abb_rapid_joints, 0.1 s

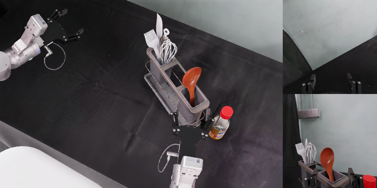R joints 35 43 -90 -104 23 -31 -62, 444 -66 191, 92 31 25, 32 -95 -1, 68. L joints -4 52 12 -81 -30 -10 -13, 561 387 142, 95 -28 -14, -31 -89 -33, 71. Camera 69 -120 1003, 39 21 -89, 47 -88 0
T_ROB_R: MoveAbsJ [35.4,42.6,-90.4,-103.8,23.1,-31.0,-61.8], vmax, fine, tool0;
T_ROB_R: g_MoveTo 68.5;
T_ROB_L: MoveAbsJ [-3.8,52.0,12.1,-81.2,-30.0,-10.4,-13.4], vmax, fine, tool0;
T_ROB_L: g_MoveTo 70.6;

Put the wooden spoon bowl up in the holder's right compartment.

T_ROB_R: MoveAbsJ [32.7,44.3,-89.5,-106.0,21.0,-30.5,-62.2], vmax, fine, tool0;
T_ROB_R: g_MoveTo 70.6;
